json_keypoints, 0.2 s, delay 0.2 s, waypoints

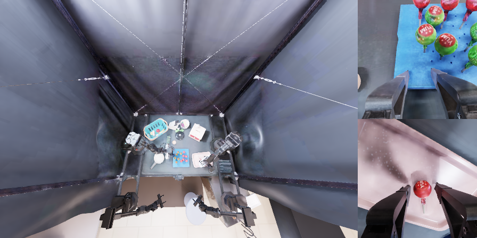R -165 -253 21, 5 1 -100, -59 81 -2, 34. L -74 61 32, 3 -82 -58, -100 -3 0, 32. Camera -252 44 1246, 44 -3 -90, 0 -100 3
{"right": {"points": [-170.1, -253.9, 140.6, -148.8, -274.2, 21.2, -180.6, -230.9, 20.2]}, "left": {"points": [-76.9, 158.7, 101.2, -99.4, 59.8, 32.1, -47.6, 61.5, 32.3]}}

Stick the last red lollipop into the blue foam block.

{"right": {"points": [-167.9, -254.3, 135.3, -146.6, -274.7, 16.0, -177.9, -231.4, 15.0]}, "left": {"points": [-77.3, 157.6, 99.7, -98.9, 60.3, 28.2, -47.9, 62.2, 28.4]}}
